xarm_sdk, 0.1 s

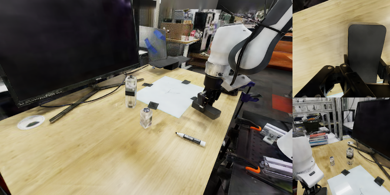R 347 -6 45, -3 1 -100, 39 92 0, 47. Camera 281 606 416, 46 -72 -52, -82 -57 5
arm.set_servo_cartesian([347.2, -5.6, 45.3, 180.0, -1.7, 157.0])
arm.set_gripper_position(455)

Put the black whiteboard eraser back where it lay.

arm.set_servo_cartesian([343.4, 0.8, 35.4, 180.0, 0.1, 156.0])
arm.set_gripper_position(62)
